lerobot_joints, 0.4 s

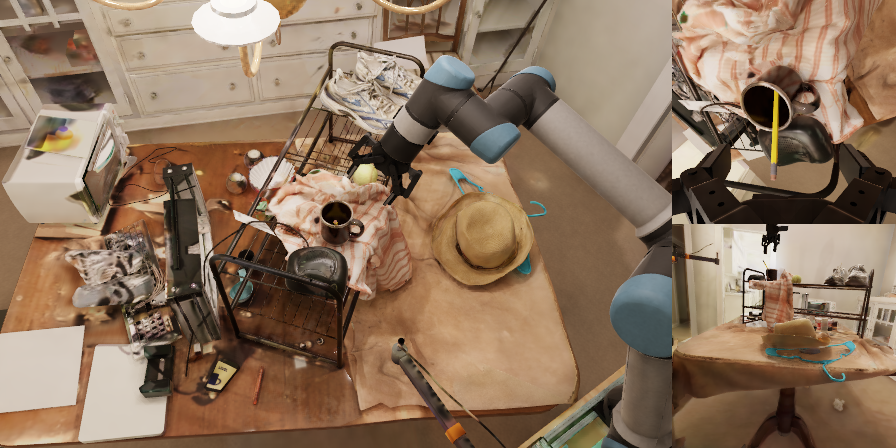R joints -166 -68 51 -88 -65 76, 617 391 499, 13 46 -88, -84 -42 -34, 85. Camera 71 811 1280, 51 -32 -80, -53 -85 0
{"j1.pos": -166.5, "j2.pos": -67.7, "j3.pos": 51.2, "j4.pos": -88.3, "j5.pos": -65.4, "j6.pos": 76.5, "grip.pos": 100}

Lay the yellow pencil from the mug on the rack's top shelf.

{"j1.pos": -163.9, "j2.pos": -64.1, "j3.pos": 46.9, "j4.pos": -88.3, "j5.pos": -63.2, "j6.pos": 80.5, "grip.pos": 100}
